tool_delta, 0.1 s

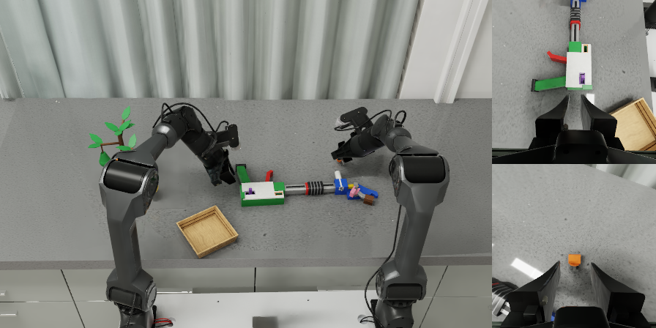R 281 1009 1079, -28 82 50, 89 1 46, 45. L -39 982 964, 49 87 4, 8 0 -100, 17. Camera 1065, 0 70 71, 100 0 0

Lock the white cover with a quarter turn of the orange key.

R499499502500500500499 L500500500500500500499
